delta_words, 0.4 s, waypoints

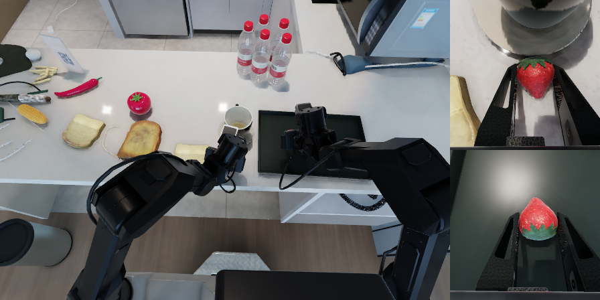R 216 651 379, -10 74 66, 99 0 15, 32. L 15 674 332, 22 69 69, 95 0 -30, 32. Camera 693, 0 89 45, 100 0 0

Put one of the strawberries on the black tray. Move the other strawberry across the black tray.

R left 1 down 12 tipaway 0 close 4 L right 0 tipaway 0 close 4
